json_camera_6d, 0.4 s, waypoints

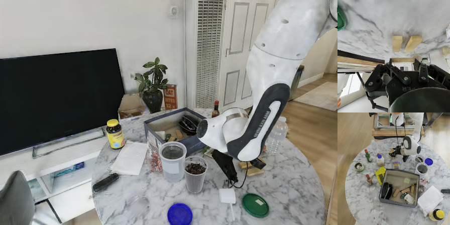R 390 206 716, 80 43 42, -23 -42 88, 75. Camera 577, -5 -89 -45
{"arm": {"position": [0.390, 0.206, 0.716], "rotation": [-0.555, 0.797, 0.236, -0.230, -0.420, 0.878], "gripper": 0.075}}

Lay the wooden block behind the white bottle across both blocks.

{"arm": {"position": [0.390, 0.225, 0.726], "rotation": [-0.558, 0.795, 0.236, -0.230, -0.422, 0.877], "gripper": 0.034}}
